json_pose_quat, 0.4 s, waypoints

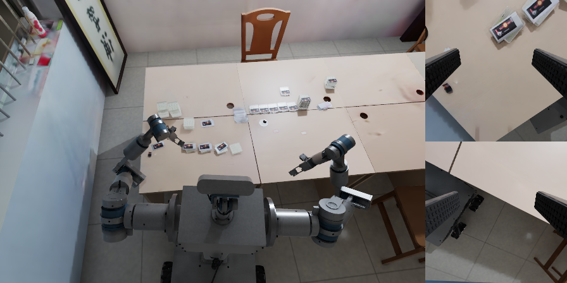R 341 -411 195, 22 4 -97, 57 -82 9, 93. L 491 253 157, 23 -13 -96, -50 -86 0, 90. Camera -183 37 1388, 49 0 -87, 4 -100 2
{"right": {"position": [0.341, -0.411, 0.195], "rotation": [0.014, 0.947, 0.300, 0.114], "gripper": 0.093}, "left": {"position": [0.491, 0.253, 0.157], "rotation": [0.034, 0.957, -0.259, 0.128], "gripper": 0.090}}

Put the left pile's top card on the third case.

{"done": true}
